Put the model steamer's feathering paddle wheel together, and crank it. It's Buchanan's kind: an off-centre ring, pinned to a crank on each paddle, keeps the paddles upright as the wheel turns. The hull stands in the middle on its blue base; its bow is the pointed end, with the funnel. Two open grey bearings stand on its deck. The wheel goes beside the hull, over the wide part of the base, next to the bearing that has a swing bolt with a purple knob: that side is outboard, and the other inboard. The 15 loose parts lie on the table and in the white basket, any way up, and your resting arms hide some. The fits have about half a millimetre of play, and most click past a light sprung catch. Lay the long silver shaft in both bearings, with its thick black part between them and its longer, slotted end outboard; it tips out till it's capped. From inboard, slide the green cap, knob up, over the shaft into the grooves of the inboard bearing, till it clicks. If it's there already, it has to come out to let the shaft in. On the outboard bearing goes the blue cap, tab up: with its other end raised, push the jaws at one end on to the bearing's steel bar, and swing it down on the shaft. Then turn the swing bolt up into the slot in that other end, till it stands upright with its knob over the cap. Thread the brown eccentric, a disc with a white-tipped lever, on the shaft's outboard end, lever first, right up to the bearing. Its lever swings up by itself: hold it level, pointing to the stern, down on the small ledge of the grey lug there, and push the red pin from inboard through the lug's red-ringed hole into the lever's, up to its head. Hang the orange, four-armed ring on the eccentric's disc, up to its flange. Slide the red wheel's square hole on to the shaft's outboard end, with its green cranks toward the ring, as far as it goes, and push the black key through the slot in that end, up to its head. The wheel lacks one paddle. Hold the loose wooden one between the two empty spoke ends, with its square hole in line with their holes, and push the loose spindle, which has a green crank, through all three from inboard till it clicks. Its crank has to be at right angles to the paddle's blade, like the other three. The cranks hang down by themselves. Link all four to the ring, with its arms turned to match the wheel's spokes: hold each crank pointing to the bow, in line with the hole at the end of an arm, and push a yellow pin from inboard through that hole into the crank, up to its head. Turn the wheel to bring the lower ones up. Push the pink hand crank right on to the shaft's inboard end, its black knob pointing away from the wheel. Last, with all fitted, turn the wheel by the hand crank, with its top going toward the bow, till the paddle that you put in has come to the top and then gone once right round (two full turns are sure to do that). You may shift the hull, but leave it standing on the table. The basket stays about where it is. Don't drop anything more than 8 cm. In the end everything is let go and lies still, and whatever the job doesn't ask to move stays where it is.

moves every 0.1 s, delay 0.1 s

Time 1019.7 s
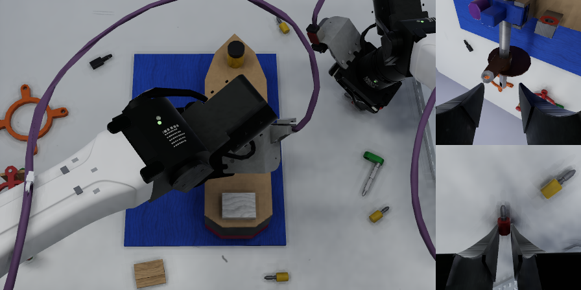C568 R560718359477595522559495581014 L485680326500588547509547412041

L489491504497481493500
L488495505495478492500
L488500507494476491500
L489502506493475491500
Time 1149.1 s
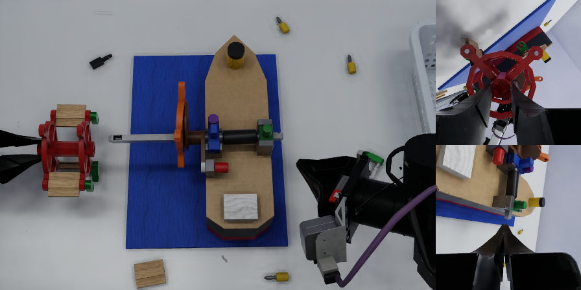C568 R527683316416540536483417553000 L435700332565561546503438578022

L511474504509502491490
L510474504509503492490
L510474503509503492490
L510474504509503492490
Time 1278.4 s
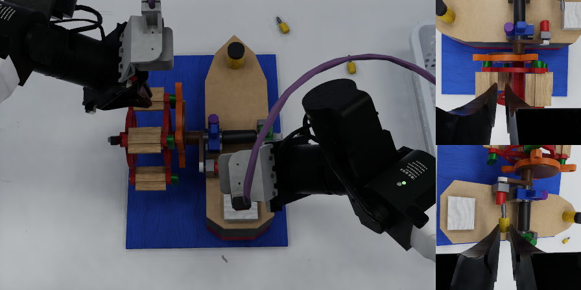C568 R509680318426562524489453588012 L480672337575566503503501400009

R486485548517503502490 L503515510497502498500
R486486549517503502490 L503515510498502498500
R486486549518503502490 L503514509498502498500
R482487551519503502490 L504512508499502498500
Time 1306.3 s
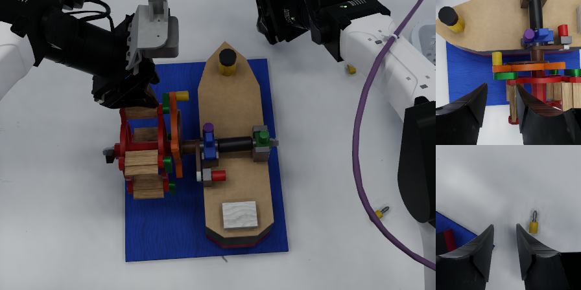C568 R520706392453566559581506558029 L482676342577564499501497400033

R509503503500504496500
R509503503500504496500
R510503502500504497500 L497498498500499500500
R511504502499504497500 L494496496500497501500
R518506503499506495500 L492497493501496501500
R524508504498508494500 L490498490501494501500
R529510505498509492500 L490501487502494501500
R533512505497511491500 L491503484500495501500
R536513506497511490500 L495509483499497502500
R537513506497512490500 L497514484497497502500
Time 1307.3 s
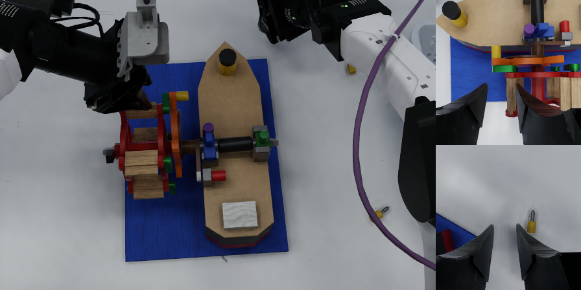C568 R521706393454566560582505557029 L480675340577564504504501400033

R533513504497511491500 L498519485496498502500
R529511503497509491500 L500520485496498502500
R525509502497508492500 L501516486497499501500
R523509501497507493500 L501513486
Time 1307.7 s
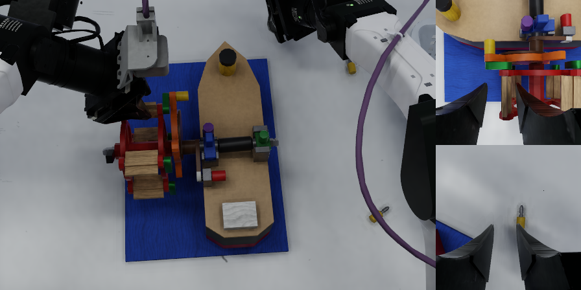C568 R525707394458568561584504554029 L479680339577564504505500400033

R522508502498507493500 L502504484
R522507502498507493500 L502497481
R521507502498507493500 L502492479
R521507502498507494500 L503491477497499502500
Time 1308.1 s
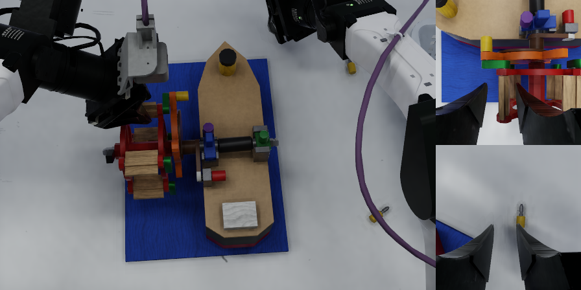C568 R525708393459568560584504554029 L479681338577564505506502400033

R521506502498507494500 L503493475496499502500
R521506502498507494500 L503496473494499502500
R521507502498507494500 L502498472493499502500
R521507502498507494500 L501500472493499503500
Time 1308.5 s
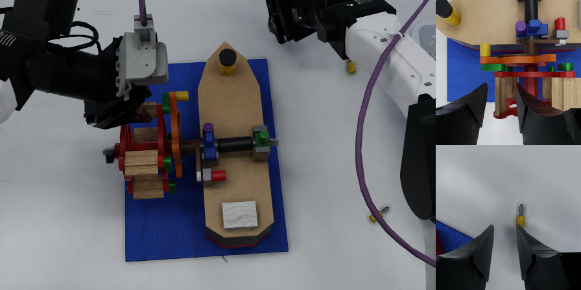C568 R525708393459568560584504554029 L480677336578563508506505400033

R521506502498507494500 L500503473492499503500
R521507502498507494500 L501504472492500503500
R521507502498507494500 L500504473492499503500
R521507502498507494500 L500505473492499503500
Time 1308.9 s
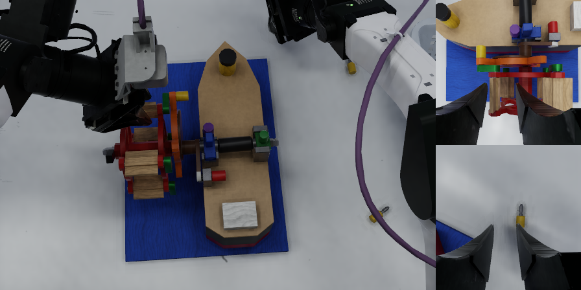C568 R525708393459568560584504554029 L480675334578563508506505400033

R521507502498507494500 L500505474492499503500
R521507502498507494500 L500505475493499503500
R519506501498506494500 L500506477493500503500
R514505500499505495500 L500508478493500503500
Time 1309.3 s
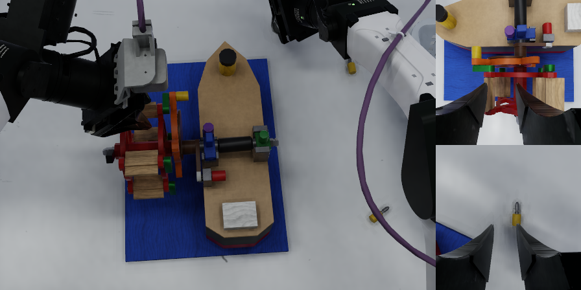C568 R528708394462569561586502551029 L480674332577563508506505400033

R508503499499502497500 L500508480493500503500
R503501499 L500508481493500503500
R501501499 L500508481493500503500
L500508481493500503500
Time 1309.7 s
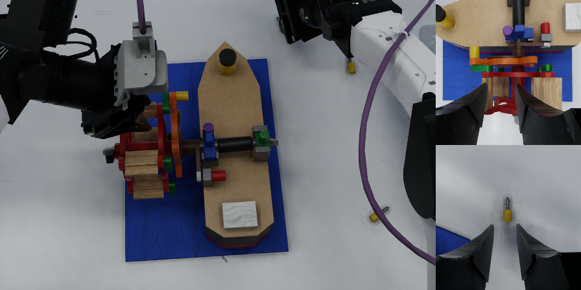C568 R530709394465571561587501549029 L480674332577563507506504400033

L500508481493500502500
L500508481493500502500
L499507484494499502500
L500505486495499502500
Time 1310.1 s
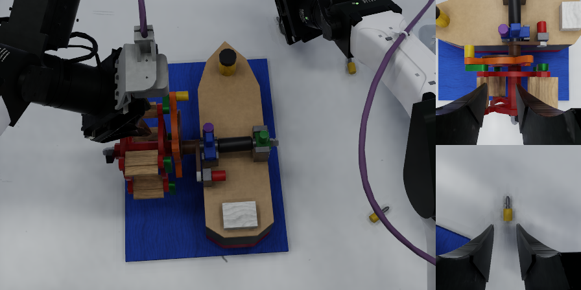C568 R530709394465571561587501549029 L480675330577564506506503400033

L500504487495499502500
L500504488496499502500
L500504488496500502500
L499504488496500502500
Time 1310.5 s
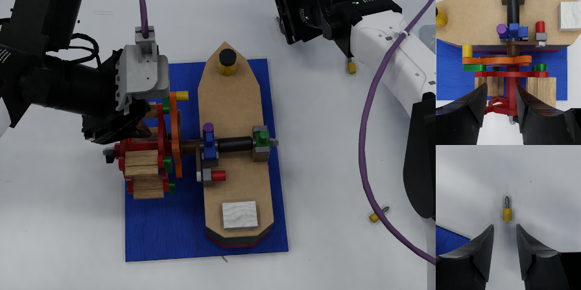C568 R530709394466571561587501549029 L480675330577564506506502400033

L499504488496500501500
L500504489496500501500
L500504489496500501500
L500504489496500501500
L500504489496500501500
L500504489496500501500
L500504489496500501500
L500503490497500501500
L500502492
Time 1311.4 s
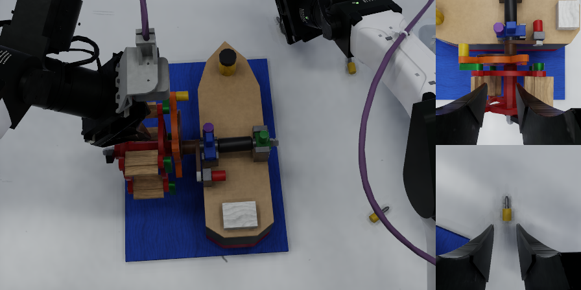C568 R531709394466571561587500549029 L480675329576564505506500400033

L499500496
hold
hold
hold
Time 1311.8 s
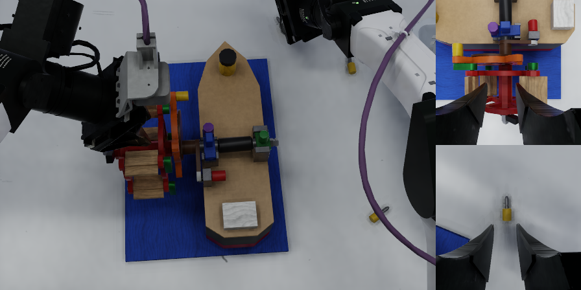C568 R531709394466571561587500549029 L480675327576565504506499400033

hold
R499505501 L498497503
R498509503500501501500 L497492507
R498514504 L497491514
R497515506 L497490522
R497513508502502502500 L497494528
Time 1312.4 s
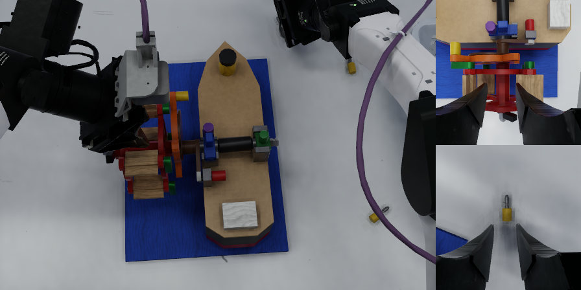C568 R531713393466573559587501549029 L480673328576565503506498400033

R497511510503502502500 L496501528
R497505509503502502500 L497505524
R497500508503502502500 L498507521
R498499505502502502500 L499510515
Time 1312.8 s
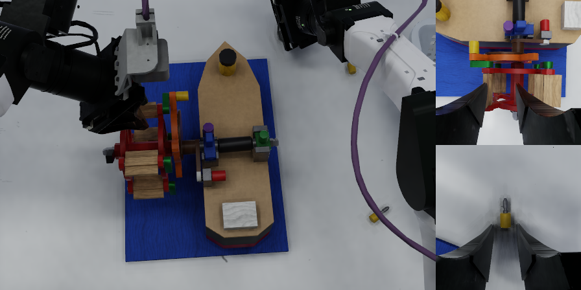C568 R530716395466573560587500549029 L479675333575566503508496400033

R498500504502502502500 L500511513503501498500
R498500504502502502500 L500511511503501498500
R498500504502502502500 L501514509
R498500503 L501514507
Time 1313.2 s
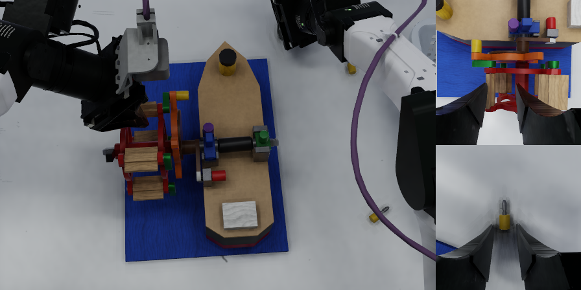C568 R530716395467572561588500548029 L479676334575566504508498400033

R498500503 L502515505
R498500502 L502513505
R498501500 L502512504
R498501500 L502510504
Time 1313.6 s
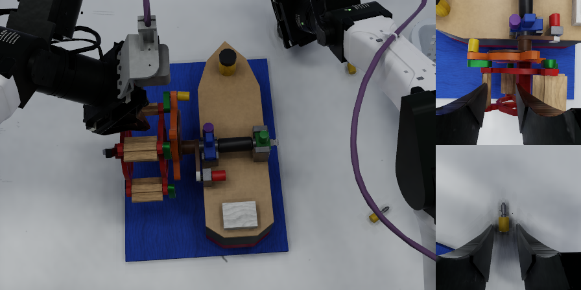C568 R530716396467571562588500548029 L479680335575566504508498400033

R499502500 L502508504
L502505504
L502503505
R499502500 L502503504
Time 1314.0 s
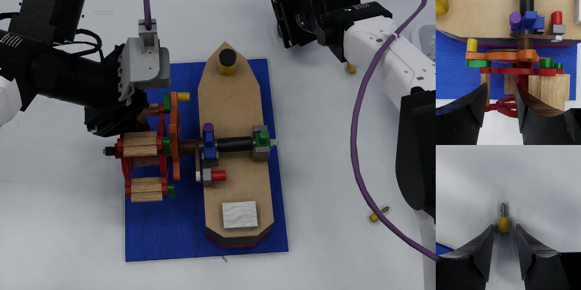C568 R530716396467571562588499548029 L479681335575566504508498400033

R499502500 L502503504
R499502499 L502503504
R499503499 L502503504
R499503499 L502503504
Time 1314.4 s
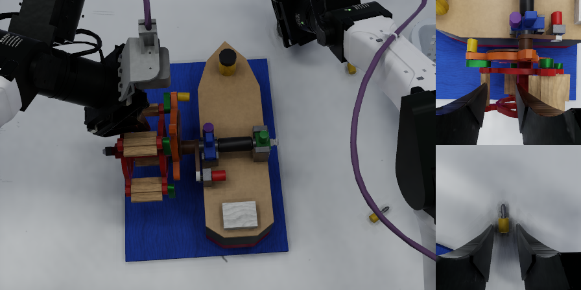C568 R530716396466571562588500548029 L479681335575566504508498400033

R499503499 L502503504
R499503499 L502504503
R500502499 L501503502
R500502499 L501503502
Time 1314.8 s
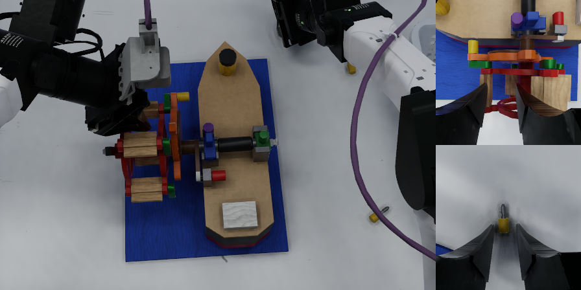C568 R530716396466571562588500547029 L479681335575566505508498400033

R501502498 L501502502
R500502498 L501502502
R500503498 L501502502
R500503498 L501502502
R501503498 L501502502
R501503498 L501502502
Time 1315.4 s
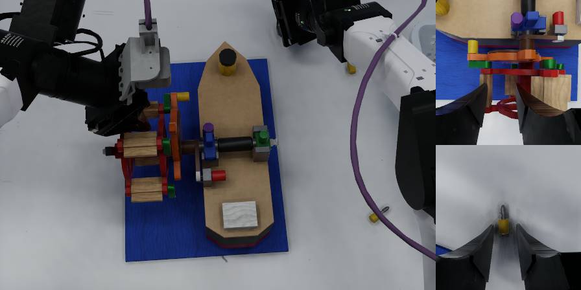C568 R530715397466570563588500547029 L479681335575565504507498400033

R501503498 L501501502
R500503497 L500500502
R500503498 L500500502
R500503497 L500500502
R501503497 L500500502
R501503497 L500500502
R501503497 L500500502
R501503497
R501503497 L499499502
R501502498 L499499502
R500502498 L499499502
R500502497 L498491503
R500503496 L497483503
R501503496 L497476503
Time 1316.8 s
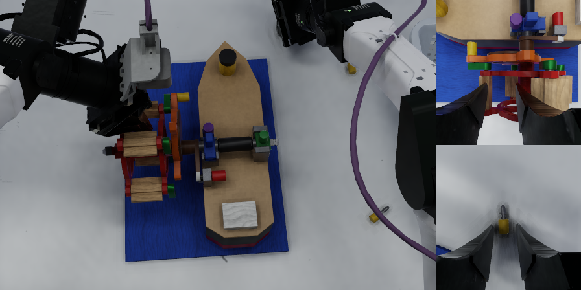C568 R530716397466570563588500547029 L479682335576565503506498400033

R501503496 L498469503
R501501497 L500468500
R501501497 L501473494
R501501497499500500471 L500480487
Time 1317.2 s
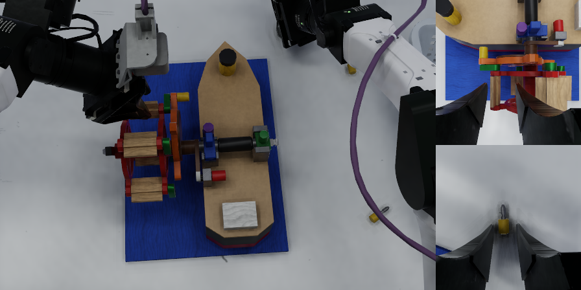C568 R530716397466570563588500547029 L479675337577564505506501400033

R501501496499500500471 L500482482497500501500
R501501496498500500481 L502481476
R501501495498499500489 L503479473
R501501495498499500489 L503479473
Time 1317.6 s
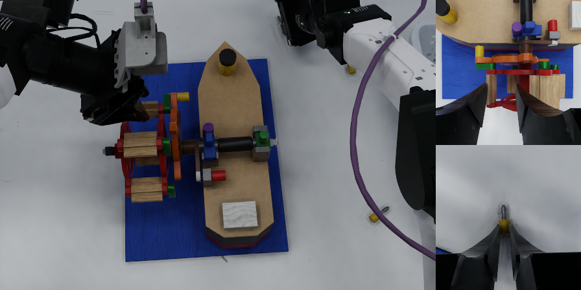C568 R530716397467570564589500546012 L479674336576564504506499400033

R500501495498499500489 L502485473
R499501495 L502492475496498502500
R499501495 L501496476495498502500
R500501495 L500496479496498502500
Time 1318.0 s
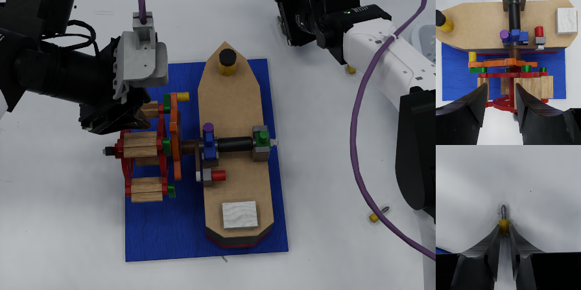C568 R530716397467570564589500546012 L480670330577563504504501400033

R500501495 L499497481497498502500
R500501495 L499498483498497502500
R499501495 L500499486498497502500
R500501495 L500499490499497502500
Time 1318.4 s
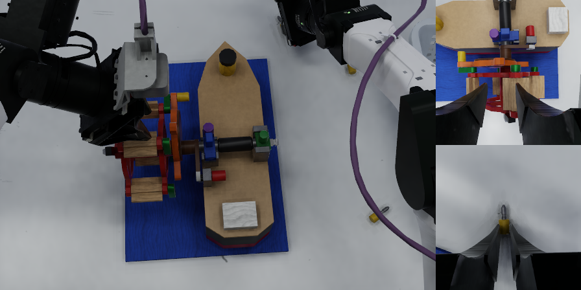C568 R530716397467570564589500546012 L480671327577564502504499400033

R500501495 L499497494500498502500
R500501495 L499497494500498502500
R500501495 L498496494500498502500
R499501495 L498496494500498502500
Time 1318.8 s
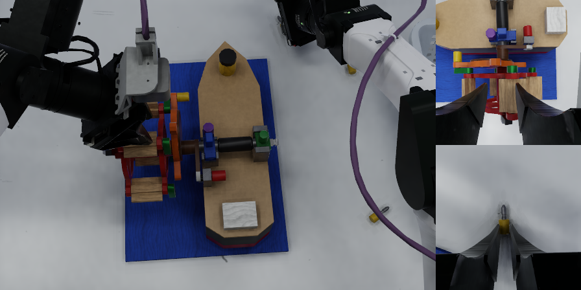C568 R530716397467570564589500546012 L481672326577563502504498400033

R499501495 L498495494500498502500
R499501495 L498495494500498502500
R500501495 L498495494500498502500
R500501495 L499495494500498502500
R500501495 L498495494500498502500
R500501495 L498495494500498502500
R500501495 L498495494500498502500
R500501495 L498495494500498502500
R500501495 L498495494500498502500
R500501496 L499495494500498502500
R501502496 L499497495
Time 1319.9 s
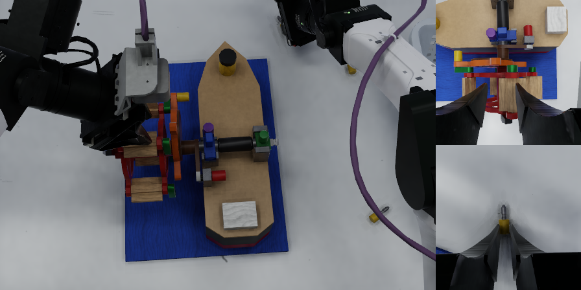C568 R530716397467570564589500546012 L481671326577564503505499400033

R500501496 L499500496
R500501496 L498502497498499502500
R500501496 L498503498498499502500
R500501496 L499502498
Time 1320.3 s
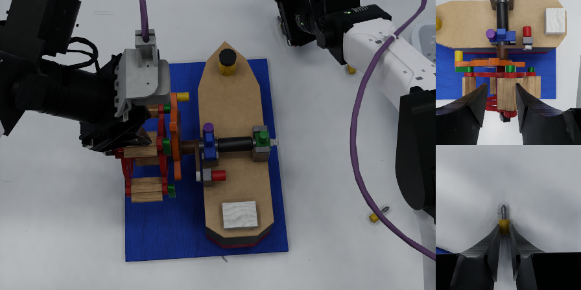C568 R530716397467570563589500546012 L481670325577564505506500400033

R500501496 L499502497
R500501496 L500502497
R501501496 L500501497
R501501496 L500501497
R500501496 L500501497
R500501496 L499501498
R500501496 L499501498
R501501496 L499501498
R500502496 L499501498
R500494498 L500505496
R499486500500500500490 L500509494498500500500
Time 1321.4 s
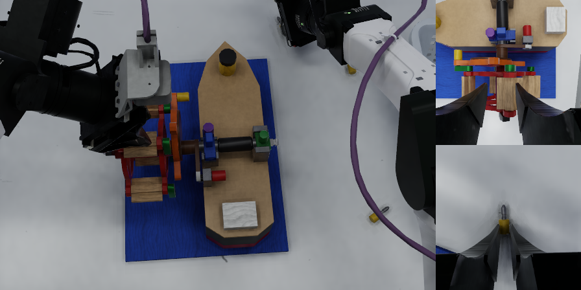C568 R530716397466570563588500547012 L480671325576565505506500400033

R499481500 L500512495
R499475501 L501511498
R497471501502498499490 L502507503
R496466501505497499490 L503506504503500498500
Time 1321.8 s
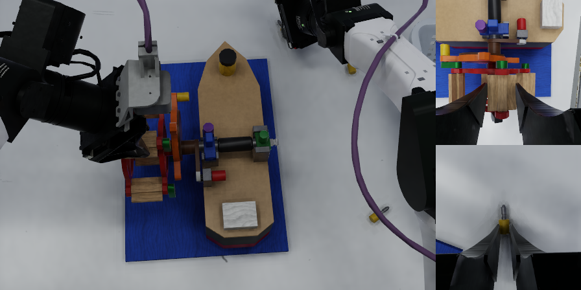C568 R530716394467572561588502547012 L480675323575566502506496400033

R494460500508494498490 L503506504503500498500
R492455499512491497490 L503507504503500498500
R488448494516486496490 L503503504503500498500
R485444489520481494490 L503500505503500498500
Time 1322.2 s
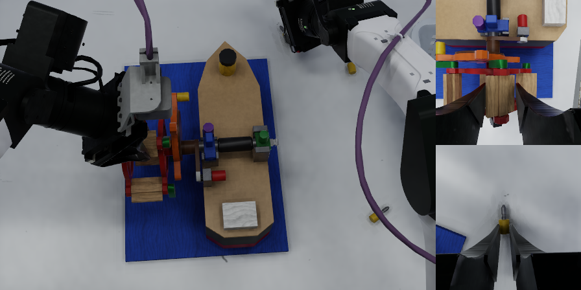C568 R531714390466575557587501550012 L480678323575566502507496400033

R483443485523478494490 L503496503503500499484
R482442485526476494490 L503495501503500499484
R482442485528476494490 L503495498503500499488
R482442486529476495490 L503495497503500499488
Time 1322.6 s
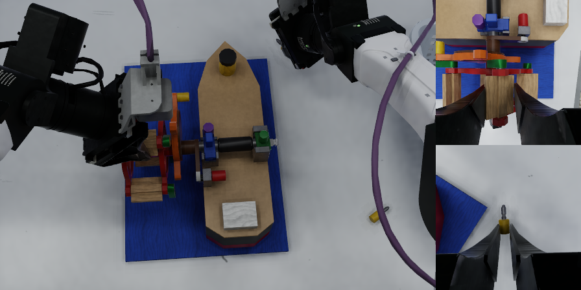C568 R528706378460573555573489567012 L480679322575566503507496400030

R482442484530476495490 L503495498503500498488
R481443482530477496490 L503495500
R483449492526482498490 L503494502502501498490
R482450491526482499490 L502491502
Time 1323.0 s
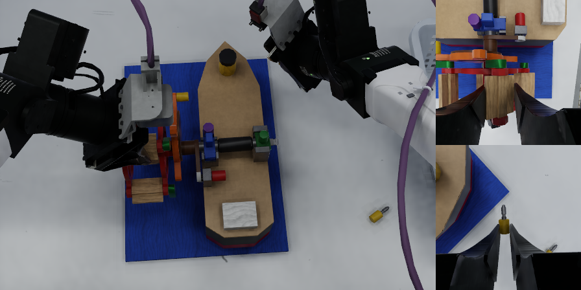C568 R526700367454569556559477577012 L480679321575566503507497400030

R481452489525482499490 L501488503
R484458488523485500490 L501487503502500498490
R481455484523484500490 L501484503503500498490
R478451484524483501490 L501480504503500498490
